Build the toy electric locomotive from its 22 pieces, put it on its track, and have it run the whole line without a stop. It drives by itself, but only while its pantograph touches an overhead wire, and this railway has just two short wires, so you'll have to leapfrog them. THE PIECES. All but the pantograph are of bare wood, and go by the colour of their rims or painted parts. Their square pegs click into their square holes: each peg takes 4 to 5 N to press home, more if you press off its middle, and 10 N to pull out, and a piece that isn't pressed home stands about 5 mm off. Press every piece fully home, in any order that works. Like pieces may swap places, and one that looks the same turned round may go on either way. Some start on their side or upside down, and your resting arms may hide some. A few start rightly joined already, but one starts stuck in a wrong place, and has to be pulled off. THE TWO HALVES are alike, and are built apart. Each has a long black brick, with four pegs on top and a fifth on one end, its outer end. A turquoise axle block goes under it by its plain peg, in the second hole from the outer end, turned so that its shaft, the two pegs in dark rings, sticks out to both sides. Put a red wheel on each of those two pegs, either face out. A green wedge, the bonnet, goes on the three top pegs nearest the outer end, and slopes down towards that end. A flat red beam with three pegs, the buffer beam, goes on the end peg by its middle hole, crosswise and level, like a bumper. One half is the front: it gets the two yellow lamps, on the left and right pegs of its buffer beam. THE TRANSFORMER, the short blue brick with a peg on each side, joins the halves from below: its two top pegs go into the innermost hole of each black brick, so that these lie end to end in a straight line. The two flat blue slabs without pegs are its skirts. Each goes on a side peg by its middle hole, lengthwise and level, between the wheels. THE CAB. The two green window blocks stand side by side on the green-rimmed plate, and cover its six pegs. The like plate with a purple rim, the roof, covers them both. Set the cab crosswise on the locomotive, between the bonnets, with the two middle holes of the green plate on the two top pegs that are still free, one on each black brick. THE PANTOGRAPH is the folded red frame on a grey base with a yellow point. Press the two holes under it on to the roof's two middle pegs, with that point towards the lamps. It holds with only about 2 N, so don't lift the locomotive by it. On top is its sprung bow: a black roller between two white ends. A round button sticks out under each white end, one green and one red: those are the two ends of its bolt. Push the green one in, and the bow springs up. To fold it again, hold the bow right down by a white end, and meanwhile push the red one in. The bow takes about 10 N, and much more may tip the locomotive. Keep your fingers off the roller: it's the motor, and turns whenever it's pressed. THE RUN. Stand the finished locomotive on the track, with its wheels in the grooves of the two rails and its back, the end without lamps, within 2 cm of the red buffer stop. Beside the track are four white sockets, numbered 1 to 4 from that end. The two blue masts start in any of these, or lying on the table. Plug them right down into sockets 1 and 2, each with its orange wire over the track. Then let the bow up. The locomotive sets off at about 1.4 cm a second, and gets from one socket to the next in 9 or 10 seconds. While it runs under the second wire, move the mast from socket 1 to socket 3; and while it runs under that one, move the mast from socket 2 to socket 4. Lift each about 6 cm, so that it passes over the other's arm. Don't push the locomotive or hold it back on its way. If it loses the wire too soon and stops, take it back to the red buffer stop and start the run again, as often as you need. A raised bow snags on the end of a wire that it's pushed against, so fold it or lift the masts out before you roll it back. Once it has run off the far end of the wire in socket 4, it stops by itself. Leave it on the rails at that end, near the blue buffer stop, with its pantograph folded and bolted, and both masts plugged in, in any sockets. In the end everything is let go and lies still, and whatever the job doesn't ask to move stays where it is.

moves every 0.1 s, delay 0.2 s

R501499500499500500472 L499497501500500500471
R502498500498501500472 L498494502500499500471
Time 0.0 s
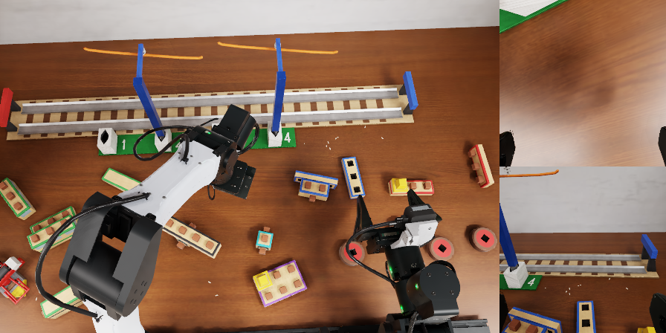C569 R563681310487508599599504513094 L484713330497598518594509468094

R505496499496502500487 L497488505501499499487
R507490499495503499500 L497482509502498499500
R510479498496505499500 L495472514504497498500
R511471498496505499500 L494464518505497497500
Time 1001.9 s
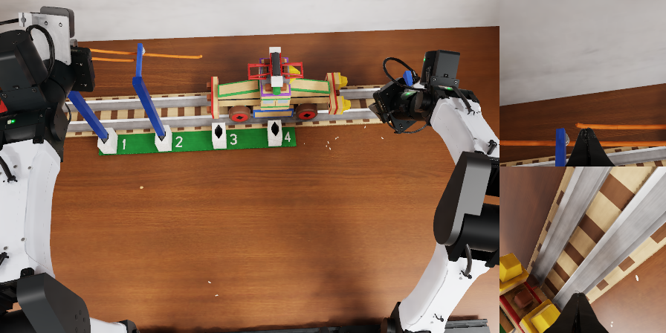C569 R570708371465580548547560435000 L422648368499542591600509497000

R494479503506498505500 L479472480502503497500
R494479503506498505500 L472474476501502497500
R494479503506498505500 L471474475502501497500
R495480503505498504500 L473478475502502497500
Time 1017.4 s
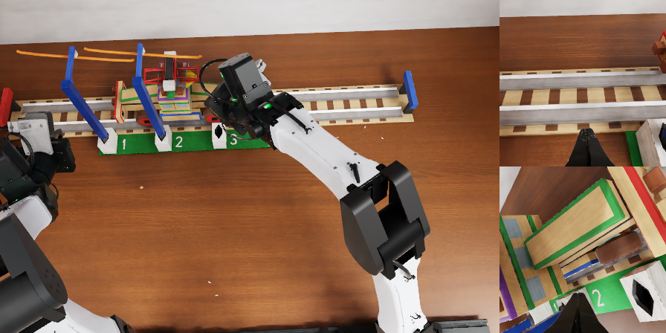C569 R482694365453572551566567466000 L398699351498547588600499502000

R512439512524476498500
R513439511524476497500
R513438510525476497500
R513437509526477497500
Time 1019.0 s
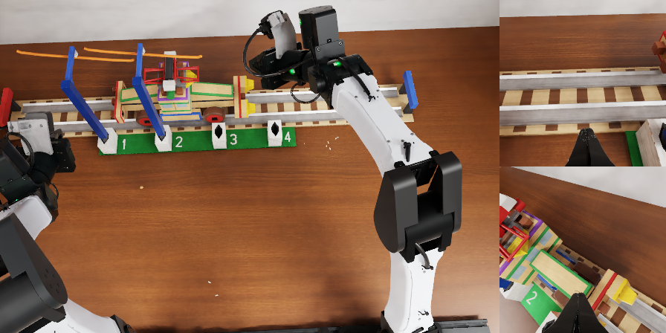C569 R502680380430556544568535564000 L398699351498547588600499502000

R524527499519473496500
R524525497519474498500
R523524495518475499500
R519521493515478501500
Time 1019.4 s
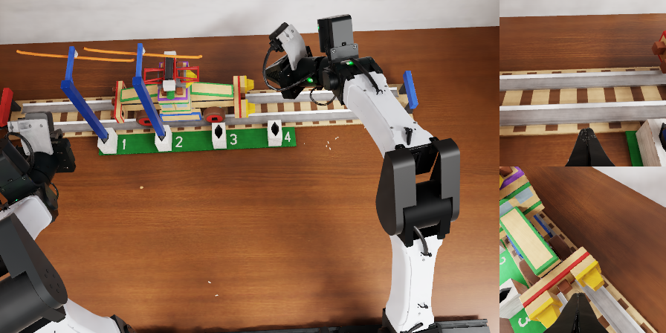C569 R510691383426557536554519582000 L398699351498547588600499502000

R516519492514481502500
R509516492511485503500
R503515492509487503500
R496515492505491503500
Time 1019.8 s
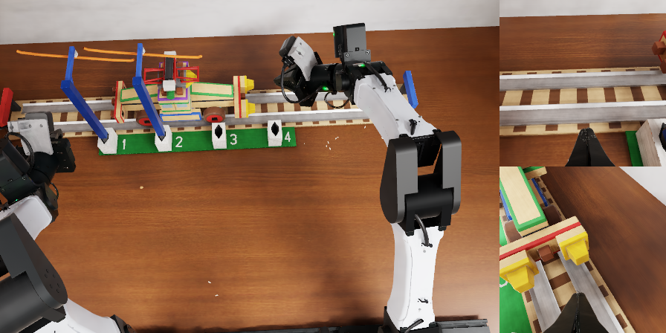C569 R515698383422554530539506592000 L398699351498547588600499502000

R493514492503494503500
R492512492500496504500
R493511492499496504500
R492510491498496503500
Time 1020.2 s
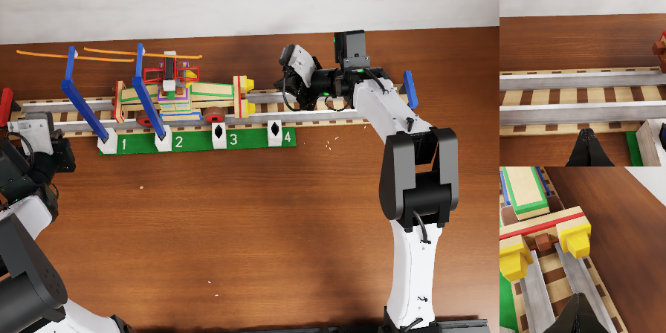C569 R515702383420552529534498594000 L398699351498547588600499502000

R491510490497496503500
R491509491498497503500
R492509492498497503500
R493509491497498503500
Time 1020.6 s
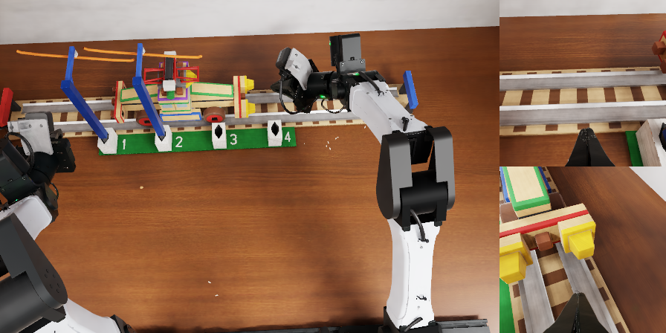C569 R513704383420552529532498595000 L398699351498547588600499502000

R496508492497498503500
R498506493496499503500
R499505493497499503500
R499505493497499503500
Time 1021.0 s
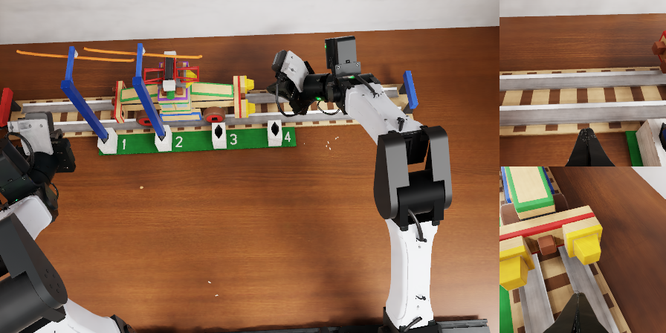C569 R511706383419551528532497595000 L398699351498547588600499502000

R500505493497498502500
R500503493497498502500
R499503494497498502500
R499502494498498503500
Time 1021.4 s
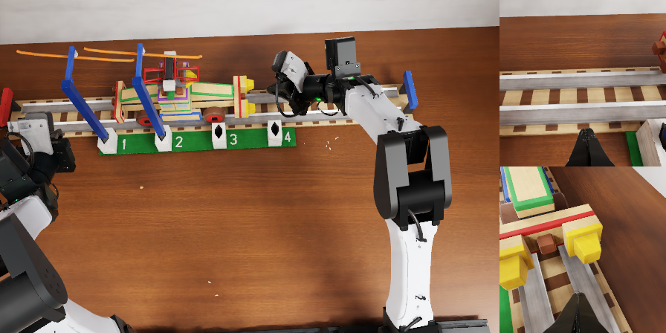C569 R511706383419551529532498595000 L398699351498547588600499502000

R499502494498498503500
R499501494498498503500
R499501494498498503500
R499501494498498503500
R499501494498498503500
R499501494498498503500
R499502495498498502500
R500501496
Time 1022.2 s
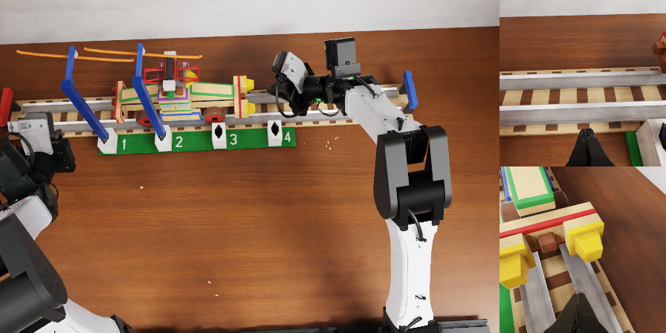C569 R511707382419551528532498595000 L398699351498547588600499502000

R500500497
R501501498
R501501498
R501501498
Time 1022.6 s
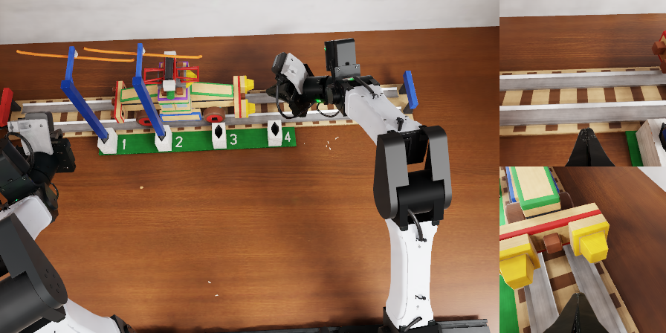C569 R511706381418551527531499595000 L398699351498547588600499502000

R501501498
R501501498
R501501498
R501501498
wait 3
R499503500
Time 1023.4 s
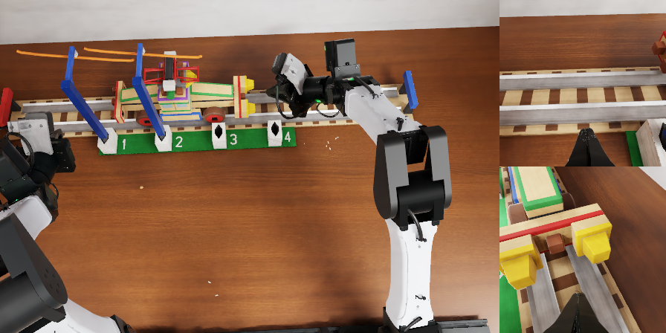C569 R511706381418550526530500595000 L398699351498547588600499502000

R496504500
R491507499
R485509499
R480509498
R479508498
R482506500
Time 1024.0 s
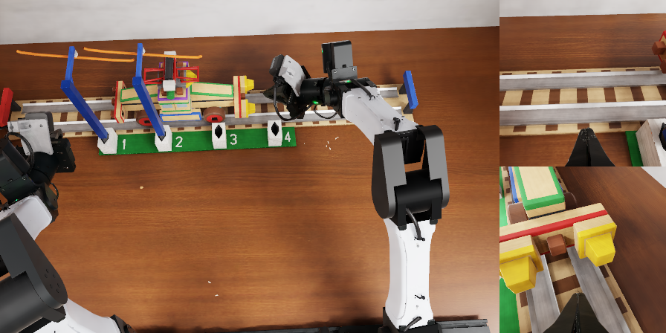C569 R508708381417550526529500596000 L398699351498547588600499502000

R485504502
R486503503500503499500
R486502504500503499500
R485502503500503499500
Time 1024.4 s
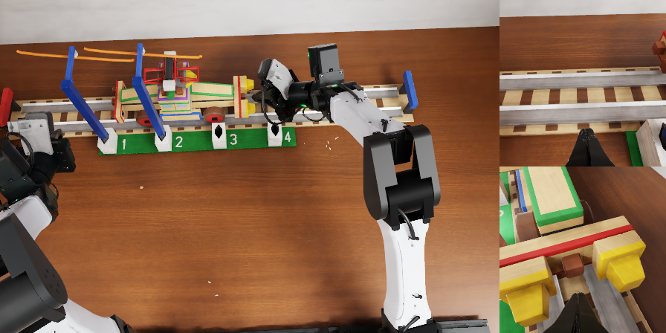C569 R502709379416549524528501596000 L398699351498547588600499502000

R485502503500503498500
R483501504500503498500
R479500504501503499500
R474498505502502499500
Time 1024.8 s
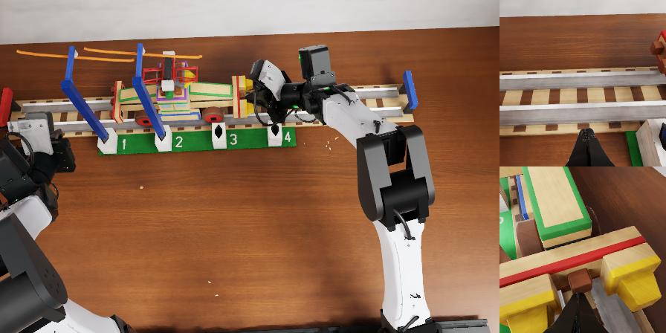C569 R498710379416549524529502596000 L398699351498547588600499502000

R472496505
R471493507502502499500
R470492508502503500500
R470492508503503500500
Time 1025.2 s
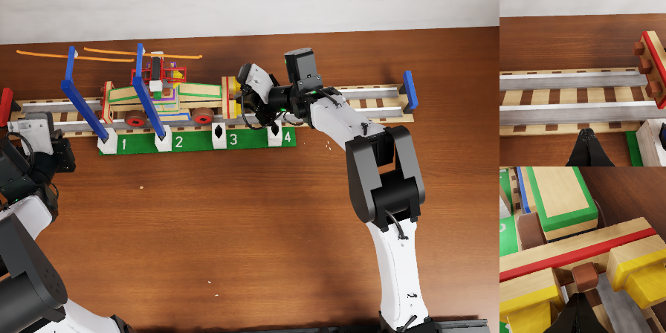C569 R491712378417550523528503596000 L398699351498547588600499502000

R470492507503503500500
R470491507503503500500
R470491507503503500500
R470490508503503500500
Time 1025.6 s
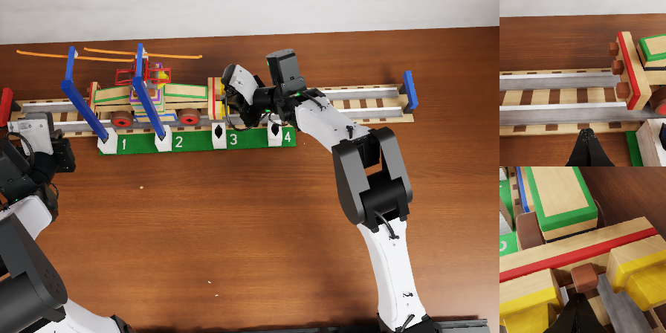C569 R483712377417551523528503596000 L398699351498547588600499502000

R469490508503503500500
R470490508503503500500
R473489507503503500500
R479489507503503500500
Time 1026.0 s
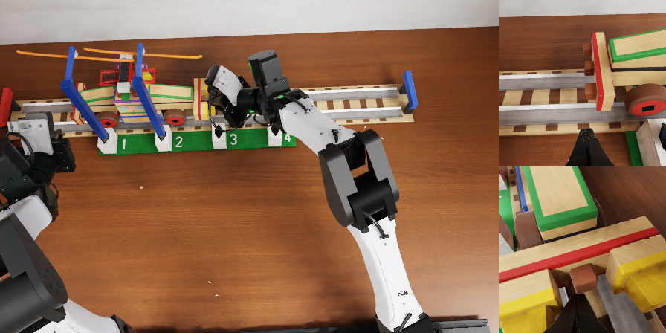C569 R474713377417551523528503596000 L398699351498547588600499502000

R482489508503503500500
R484489508503503500500
R485489508503503500500
R487489507503503500500
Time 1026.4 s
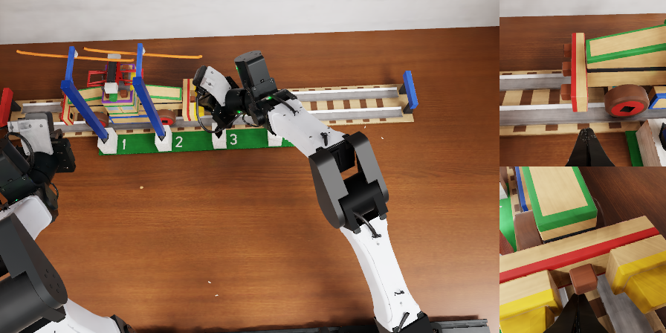C569 R469713377417551523528503596000 L398699351498547588600499502000

R487488507503502501500
R486488507503502501500
R485488507504502501500
R488488507504502501500
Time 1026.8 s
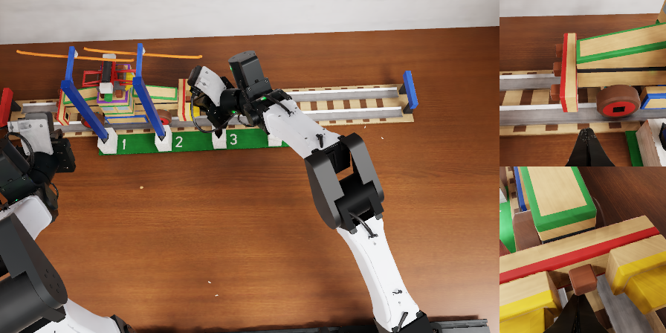C569 R466713377417551523529504596000 L398699351498547588600499502000

R490487507504502501500
R492487507504502501500
R493488507504502501500
R493488507504502501500
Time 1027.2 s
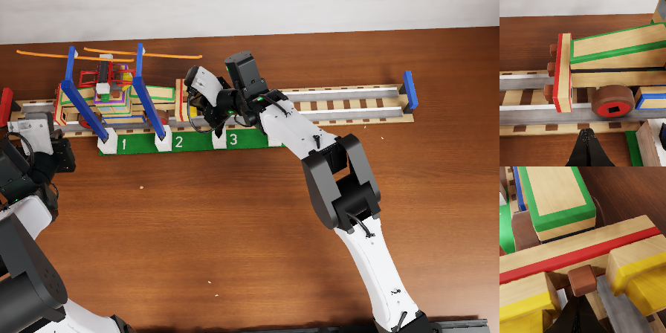C569 R464713377417551523529504596000 L398699351498547588600499502000

R493488507504502501500
R493488507504502501500
R493488507504502501500
R494488506503502501500
R495488505503502501500
R498490505
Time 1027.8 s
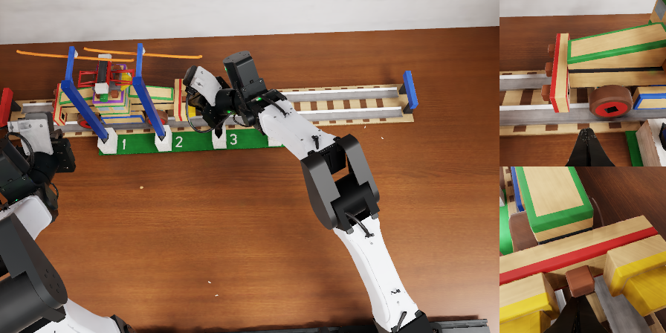C569 R464713377418551524530503595000 L398699351498547588600499502000

R500492504
R501492504
R501492504
R500492504
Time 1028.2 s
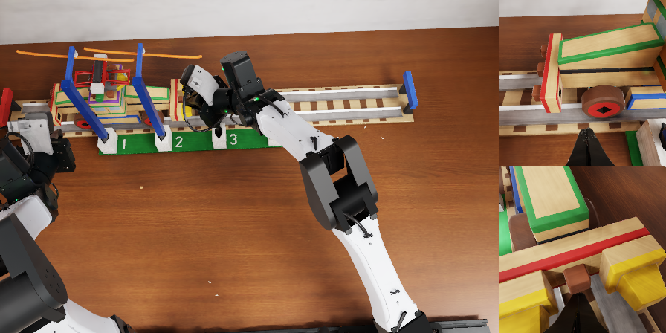C569 R463712378418551525530502595000 L398699351498547588600499502000

R501492504
R501492504
R501492504
R501492504
R500492504
R500493504
R500493504
R503492504 L499502502
R506491504 L499503505500499500500
R513490503 L499506511499497500500
R519489503 L498509516499496500500
R525486501 L498511524500495499500
R533481501 L498510530501495499500
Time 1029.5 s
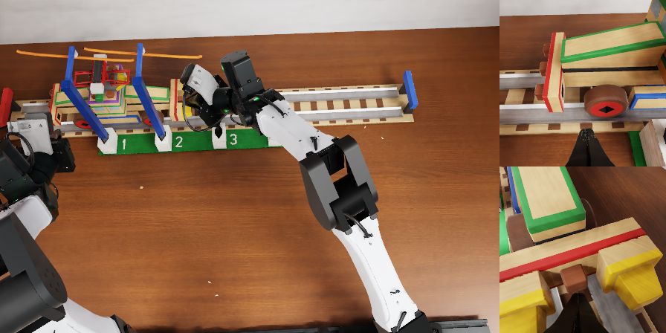C569 R463712378418551526531502595000 L397701352496548588600500504000

R538465503502499501500 L498510530501496499500
R539453503503498502500 L497510528500496499500
R540448501504498502500 L496507523
R541451499503499502500 L495505520
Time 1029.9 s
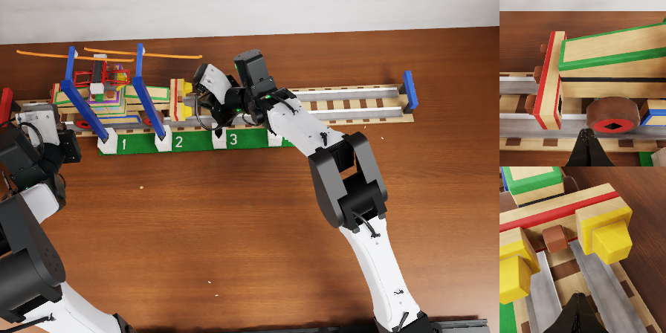C569 R471712379419553526533504594000 L397705359493548587600500508000

R537460497501500501500 L496504516
R540468497499504499500 L495503512
R543473497498507498500 L494501510
R547473498497510498500 L493499509
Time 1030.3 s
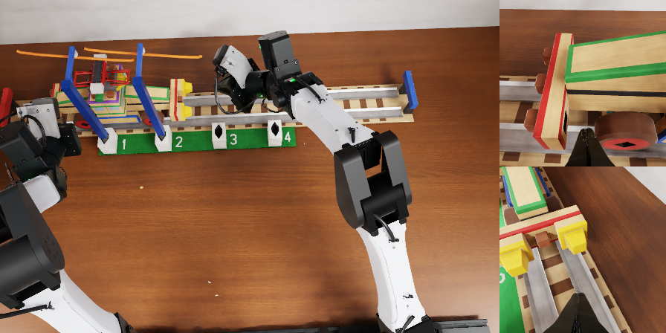C569 R482700381420552529535503593000 L395707363492549587600500510000

R538477500498508498500 L495500508
R540478499497510497500 L493501505
R543480496496512497500 L489502504
R549479495495514497500 L487502504
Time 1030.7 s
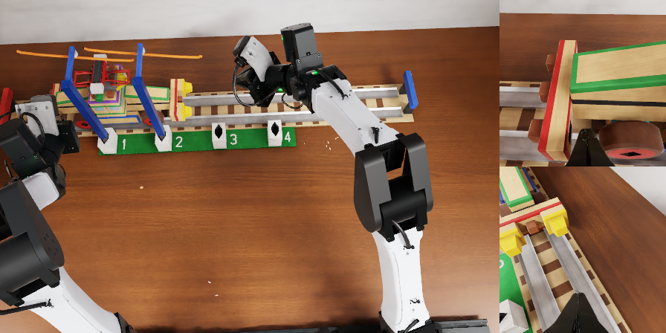C569 R493695382423555533543505590000 L394706364491548587599500510000

R541480497497512498500 L490502505
R542480496496512497500 L489502505
R544484491495513497500 L488502504
R550483489494515497500 L486501504
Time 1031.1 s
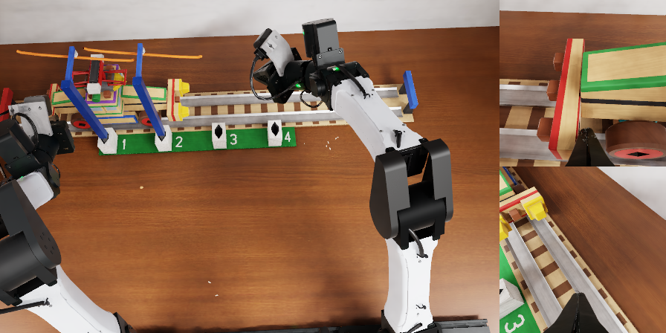C569 R504690382429559539553507585000 L391707364491548587599499511000

R541484492496512497500 L488501504
R541483490496512497500 L488501504
R543486485495513497500 L488502505
R549486482494515497500 L486502505
